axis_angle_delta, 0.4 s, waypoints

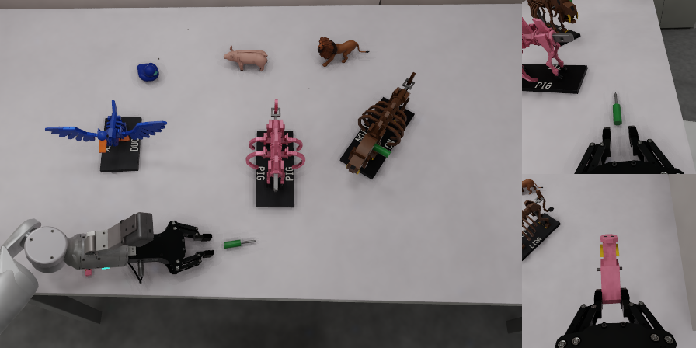R 372 -492 232, 77 3 -64, 4 -100 0, 22. L 386 95 26, 12 -92 -37, -99 -13 0, 23. Camera 156 -5 848, 41 0 -91, -3 -100 -1

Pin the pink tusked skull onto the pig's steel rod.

right position: 0.0 0.0 -0.1; rotation: -0.09 0.99 0.09 0.4; gripper: 0.0
left position: 0.5 -3.3 -1.2; gripper: 2.2
